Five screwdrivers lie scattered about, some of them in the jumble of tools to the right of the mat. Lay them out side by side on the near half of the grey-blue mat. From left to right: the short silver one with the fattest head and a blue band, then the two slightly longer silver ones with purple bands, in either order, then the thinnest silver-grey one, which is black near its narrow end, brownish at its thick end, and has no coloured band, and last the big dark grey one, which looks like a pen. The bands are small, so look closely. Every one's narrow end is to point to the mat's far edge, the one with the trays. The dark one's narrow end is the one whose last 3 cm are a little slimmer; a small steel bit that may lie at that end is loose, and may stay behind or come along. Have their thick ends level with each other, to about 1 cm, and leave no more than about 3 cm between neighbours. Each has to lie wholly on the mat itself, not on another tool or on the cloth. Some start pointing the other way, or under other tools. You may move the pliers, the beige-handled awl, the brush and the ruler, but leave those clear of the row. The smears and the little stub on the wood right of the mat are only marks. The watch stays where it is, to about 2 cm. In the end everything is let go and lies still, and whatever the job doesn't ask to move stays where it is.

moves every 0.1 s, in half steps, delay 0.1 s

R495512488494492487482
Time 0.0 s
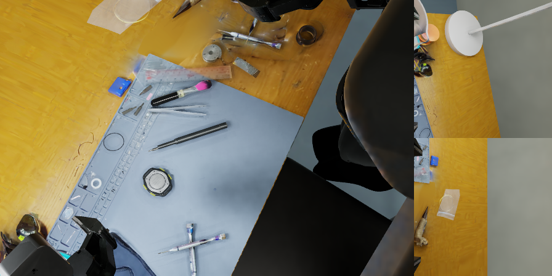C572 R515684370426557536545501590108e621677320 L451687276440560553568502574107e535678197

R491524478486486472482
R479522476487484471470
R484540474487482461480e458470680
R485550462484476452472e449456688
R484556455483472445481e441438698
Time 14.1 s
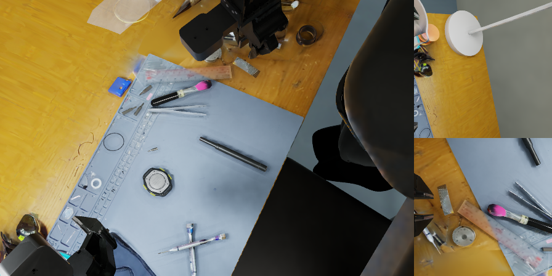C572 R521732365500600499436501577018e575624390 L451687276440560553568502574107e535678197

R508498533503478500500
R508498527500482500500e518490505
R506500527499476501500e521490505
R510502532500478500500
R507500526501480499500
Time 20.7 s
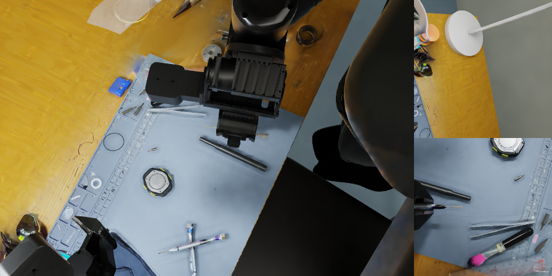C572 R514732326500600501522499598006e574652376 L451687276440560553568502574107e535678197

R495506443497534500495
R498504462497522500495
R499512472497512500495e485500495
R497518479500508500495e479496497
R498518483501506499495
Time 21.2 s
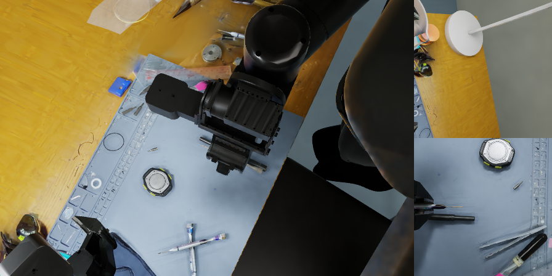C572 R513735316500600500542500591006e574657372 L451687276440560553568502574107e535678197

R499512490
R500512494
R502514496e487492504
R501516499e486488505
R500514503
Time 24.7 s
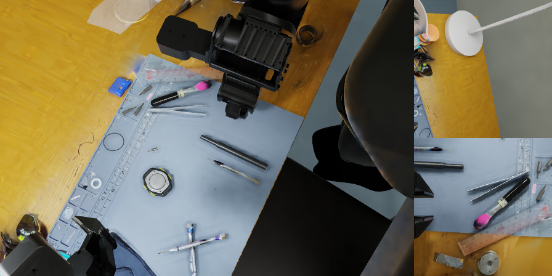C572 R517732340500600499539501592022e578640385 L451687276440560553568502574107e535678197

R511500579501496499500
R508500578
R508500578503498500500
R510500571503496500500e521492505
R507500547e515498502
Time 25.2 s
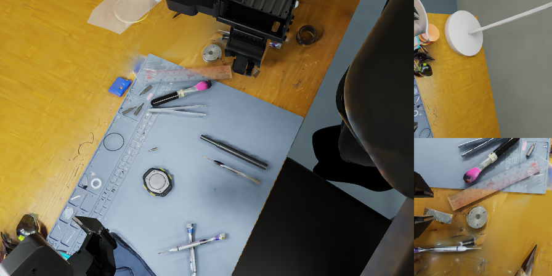C572 R520732357500600499535500594023e583635388 L451687276440560553568502574107e535678197

R505500536
R505500533500498500500
R503498540
R500498524
R502498520500498500500
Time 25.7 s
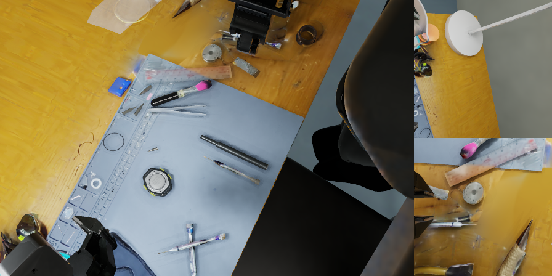C572 R521732365500600500534500594023e585633389 L451687276440560553568502574107e535678197

R502498520
R501498526
R502500520503498500500
R501500516
R502498514
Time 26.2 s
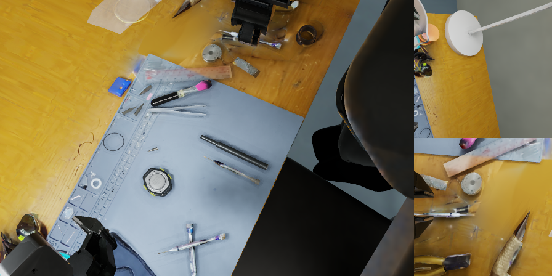C572 R522732369500600500532500595023e585632389 L451687276440560553568502574107e535678197

R502498517
R502500517
R501500513
R501498507
R500498506
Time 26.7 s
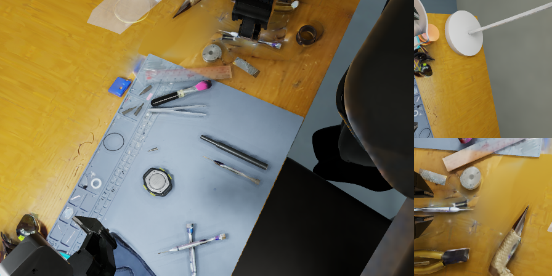C572 R522732371500600500532500595023e586632389 L451687276440560553568502574107e535678197

R501498504
R501500504
hold
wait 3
R500514503
R498526504
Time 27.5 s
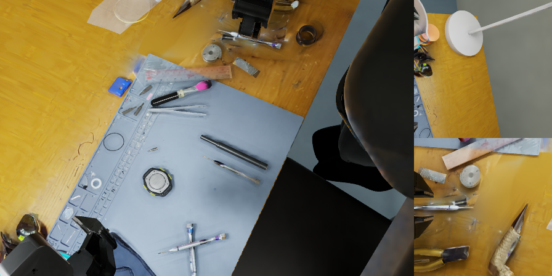C572 R522732372500600500532500595023e586632389 L451687276440560553568502574107e535678197

R500534500499498501500
R500534497
R503530497
R502524496
R503518497
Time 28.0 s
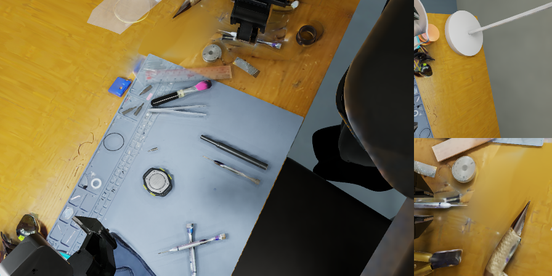C572 R521739373499600500531500595023e584635388 L451687276440560553568502574107e535678197

R503514497
R502508496499500499477
R502504496499500499477
R502502496500500500487
R502502496500500500493
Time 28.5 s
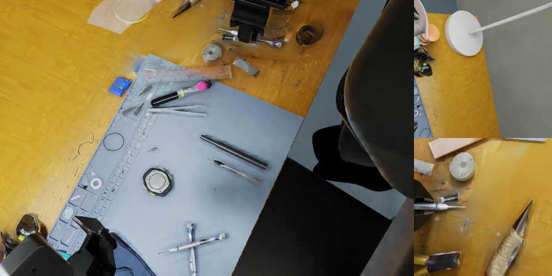C572 R521741373499600500531500595008e583636388 L451687276440560553568502574107e535678197

R503502497500500500493
R503502497499500499493
R503486497
R501472499
R497456503
R494448503
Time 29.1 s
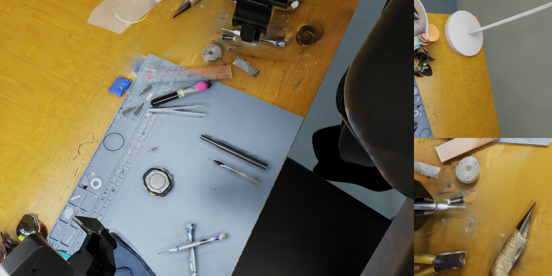C572 R522738372501600499531501595008e584634388 L451687276440560553568502574107e535678197

R494466503
R494486503
R496496501
R496496501
R496496501
R497498500
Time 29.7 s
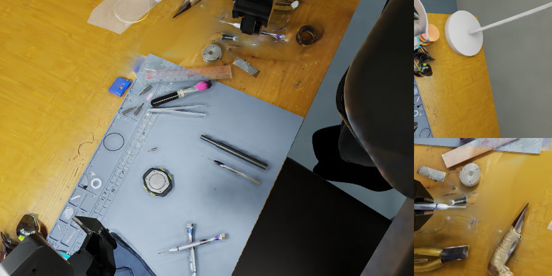C572 R522733372500600499531501595008e585632389 L451687276440560553568502574107e535678197

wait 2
R495498483
R492500467
R489502443500502500493
R490502431500504500493
R489504421497504500493
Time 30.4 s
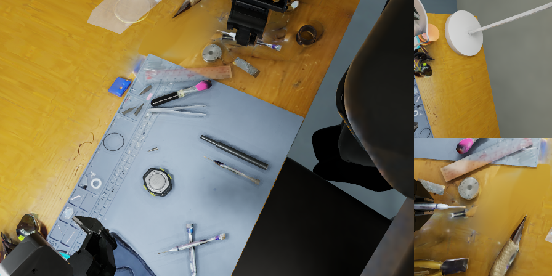C572 R520732365500600501533500594008e584634388 L451687276440560553568502574107e535678197

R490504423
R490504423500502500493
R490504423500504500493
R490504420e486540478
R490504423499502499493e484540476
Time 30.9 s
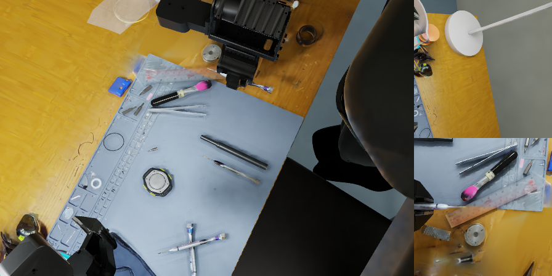C572 R516732348499600501536499593008e580640385 L451687276440560553568502574107e535678197

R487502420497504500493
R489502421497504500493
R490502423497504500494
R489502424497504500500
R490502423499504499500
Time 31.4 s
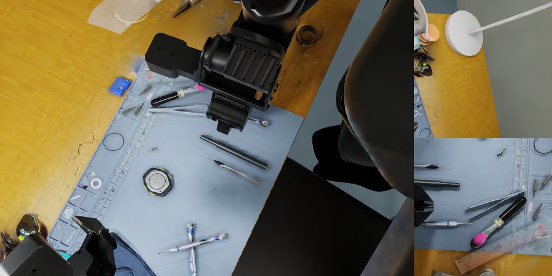C572 R513732330499600501540500592000e575647380 L451687276440560553568502574107e535678197

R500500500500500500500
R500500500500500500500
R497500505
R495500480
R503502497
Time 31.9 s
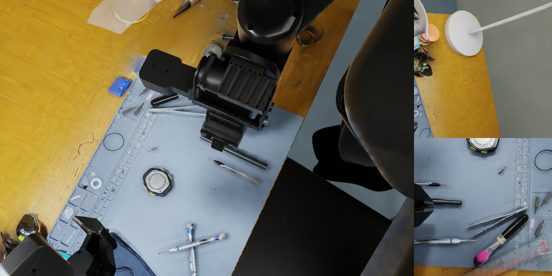C572 R511732325499600501541499591000e572650377 L451687276440560553568502574107e535678197

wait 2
R506504513500500500523
R513506529500498500523
R516506545500496500518
R516506550500496500505
R513512550501496499500
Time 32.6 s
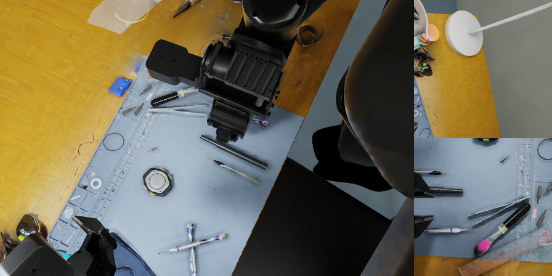C572 R514733330499600500540500592022e575648379 L451687276440560553568502574107e535678197

R512518543501496499500
R508524527
R506530516500498500500
R504528504
R506526500
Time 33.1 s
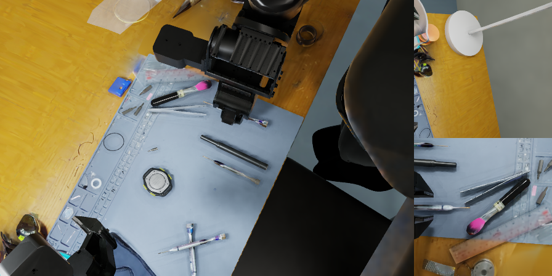C572 R515738337499600500538500593023e577646381 L451687276440560553568502574107e535678197

R503518497
R504514499
R501508499499498499477
R503504500500498497477
R501502499500500500487
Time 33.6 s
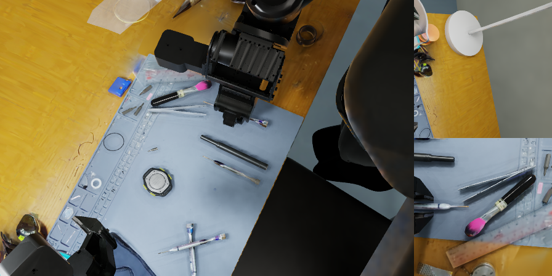C572 R516741338500600500537500593010e577647380 L451687276440560553568502574107e535678197

R501500499500500500493
R503498500500500500493
R503500500500500500493
R503486500
R501472499
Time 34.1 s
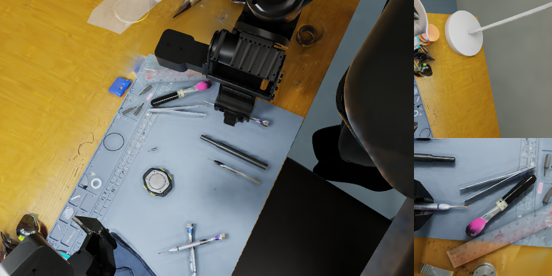C572 R516740337500600500537500593008e577647381 L451687276440560553568502574107e535678197

R496460501
R494454503
R496470504
R497490503
hold
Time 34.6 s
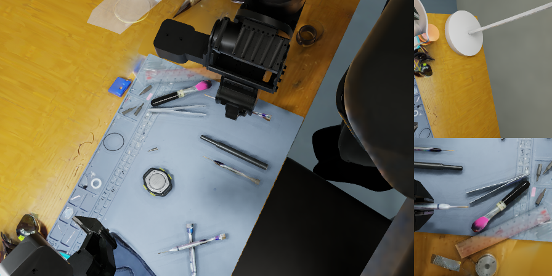C572 R516733337500600500537500593008e578645382 L451687276440560553568502574107e535678197

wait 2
R495498483
R491498465
R489500440499502499493
R488502427499504499493
R489502419499504499493
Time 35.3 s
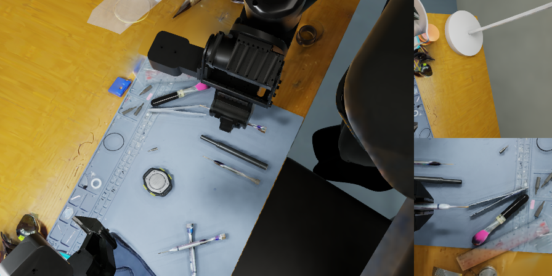C572 R514732330500600500539500592008e575647380 L451687276440560553568502574107e535678197

R490502420499504499493
R490504426499504499493
R494506436500504500493
R497506457e471502486
R498514467e471494491
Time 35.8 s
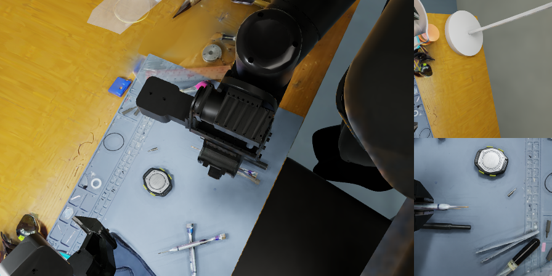C572 R511733313500600500543500590008e568654372 L451687276440560553568502574107e535678197

R493516477
R497518479
R499512487
R502514493
R501516499e486488502
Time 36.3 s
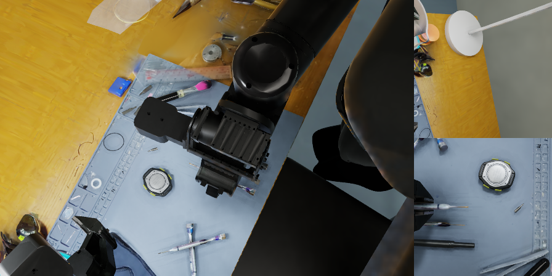C572 R510735309500600500543500590008e563654370 L451687276440560553568502574107e535678197

R503518497e484486503
R500514503
R500510503
R501512501
R500514500
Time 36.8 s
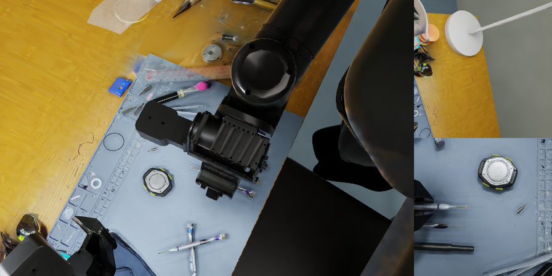C572 R510739308500600500543500590008e561653370 L451687276440560553568502574107e535678197

R501510499e489490502
R503506497e490490504
hold
hold
hold
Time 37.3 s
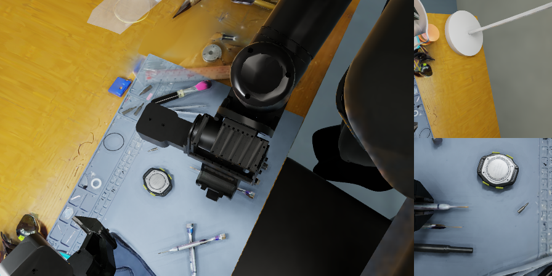C572 R510740308500600500543499590008e560652370 L451687276440560553568502574107e535678197

R500500500500502500514
R500500500500502500509
R501500499500500500506
hold
hold
hold
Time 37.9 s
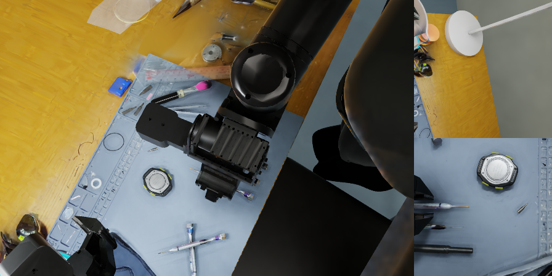C572 R510740308500600500544500590016e560652370 L451687276440560553568502574107e535678197

R500482500
R500464500
R501444513
R504436526 Le487492479
R512444543 Le483490475
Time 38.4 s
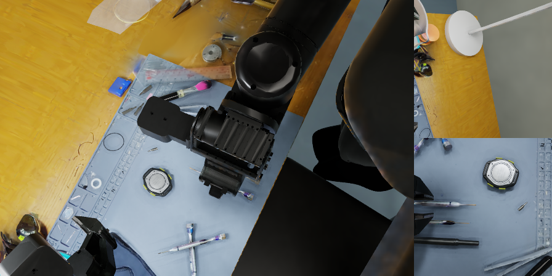C572 R511733309501600501543499590016e562649373 L451687277441560554568501573107e535678196

R518454553e531450547 L495504491
R525466564499502501505e538448549
R527472567501500501505
R519484542 Le479488471
R518486538 L508510500491490490484e474516537
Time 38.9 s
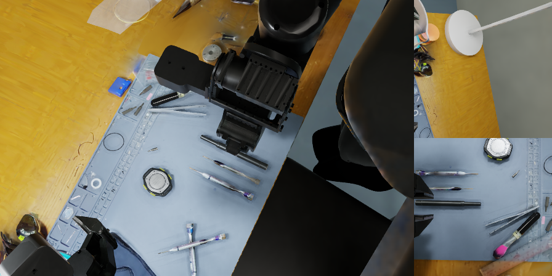C572 R517724322500600500544500590020e571640383 L451687277441560554568501573107e533677195

R527482551 L514524495480482480484
R517486543 L508500515493490490488
R515486538500502500505 L507512505489486485481e458510537
R522482542499500501505 L527526506484480476484e455506527
R521482554500502500506 L534540505480476469473e429488475
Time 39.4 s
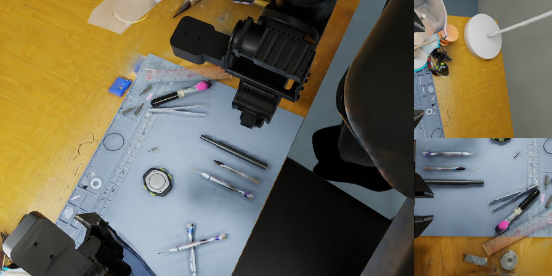C572 R523720332500600500543500590023e579634388 L455691277443572540560502580084e524679202

R517482546e535466515 L544548504478474463482e352428380
R512484537 L551558497475476460473e287366349
R512488532 L557566486471476459482e261328386
R506494516 L561576475468472456474e281330444
R501498504 L552582459464466454483e322354490
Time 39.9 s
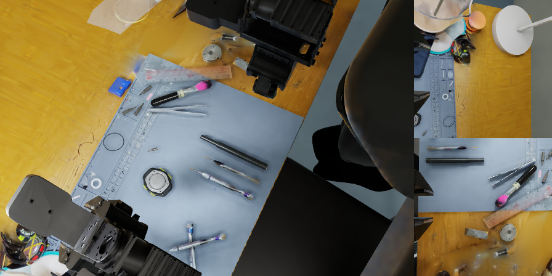C572 R527717341500600500544500590027e587628391 L464697284457585529548495587047e497666189

L542580451466464456480e376396517
L535570458468464459487e422438530
L533554473476472465492
L535542488483476467500
L536544486486474467500
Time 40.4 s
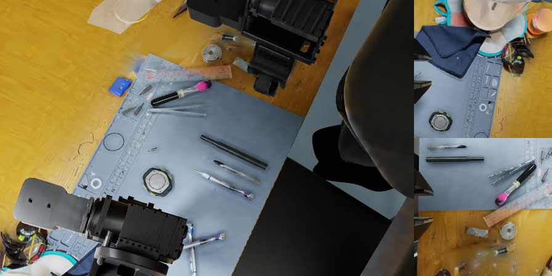C572 R527717342500600500544500590027e587628391 L476712282485599507526497597024e474650193

L536542486489474470500
L539544487490474480500e502510511
L539544487491474490500e502510514
L539540487492476494500
L538536485492478494500
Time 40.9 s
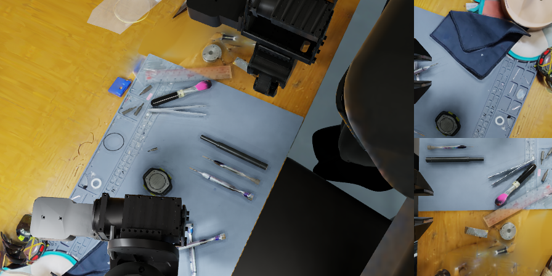C572 R527717342500600500544500590027e587628391 L484722284498600504505496600024e475655197

L531526480491484492500
Re497490503 L527524479491484492500e497500508
Re496488504 L520522480490482495500e491498511
L520520480490486495500
L514512480492490494500
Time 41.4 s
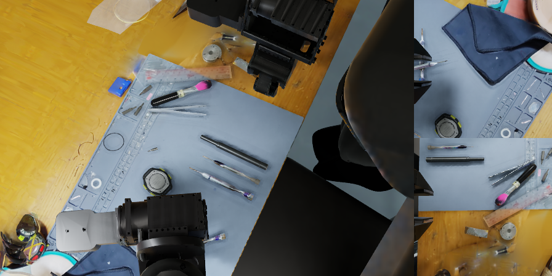C572 R527717342500600500544500590027e587627391 L489727285497600504492496600024e477658200

L513514478491488492500
L513516478491486492500e491496511
L515516478489484494500e488494513
L508512479490488495500
L512512481492484494500
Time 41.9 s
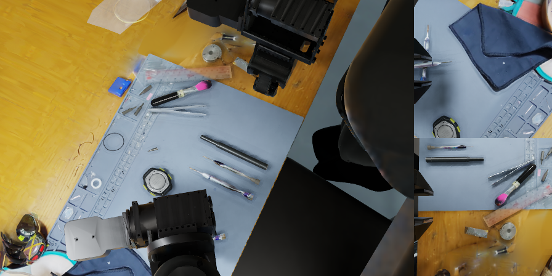C572 R527717342500600500544500590027e586627391 L491729285498600504483496599024e476659202

L511514479492476494500
L514514477489484494500e492498512
L511512474489492494500e485490508
L501506477490496495500
L504506478492496494500
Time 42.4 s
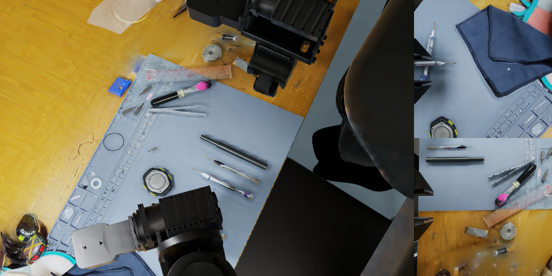C572 R527717342500600500544500590027e586626391 L493730286498600504474495597024e476659205

L503506476490496495500
L504506475489496494500
L499504484493498495500
L498502491
L499502496
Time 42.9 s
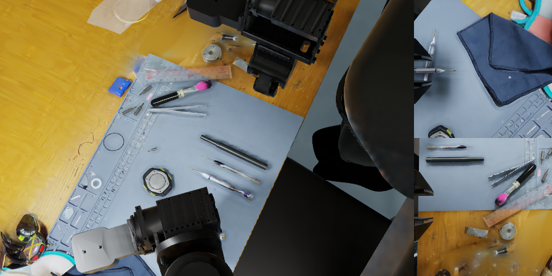C572 R527717342500600500544500590027e586626391 L493731283500600501473499596024e476659205

L502502496
hold
hold
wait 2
L499510499497500508500
L495522497495500515500
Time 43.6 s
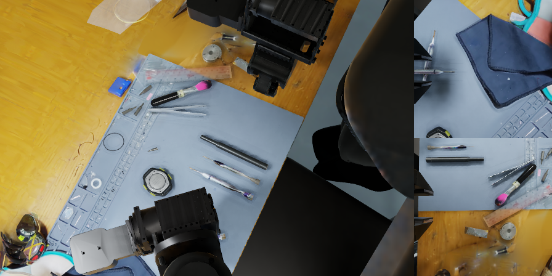C572 R527717342500600500544500590027e586626391 L492731283499600500473500596024e476659205

L500528500496500517500
L500528500495500518500e496508538
L504524499495500510500e490500533
L501516501
L497510503
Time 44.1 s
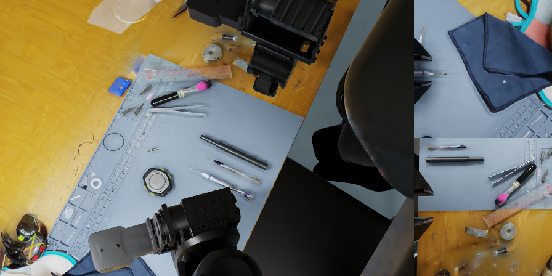C572 R527717342500600500544500590027e586626391 L492737282487599496472501596024e476661211

L501508504
L503506503501502499476e488492511
L504502502501502499476e488490511
L498496504501502501486
L500498503501500501494
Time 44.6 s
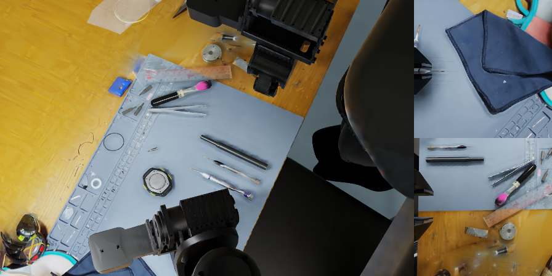C572 R527717342500600500544500590027e586626391 L492739282487599496472501596007e474660212

L500500503501500501494
L503500500500500500495
L503490500502500493495
L503478500504500483495
L494468503507500483495
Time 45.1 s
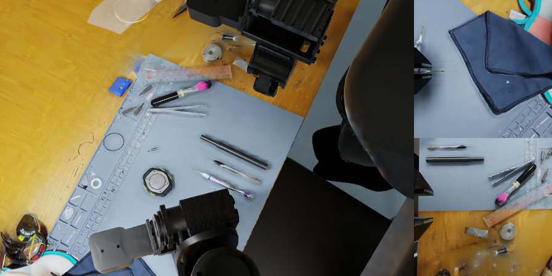C572 R527717342500600500544500590027e586626391 L493738282491600496473501596006e474659212

L491462505508498485495
L494474505505498490494e481474490
L491488505e486484502
L494496503
hold
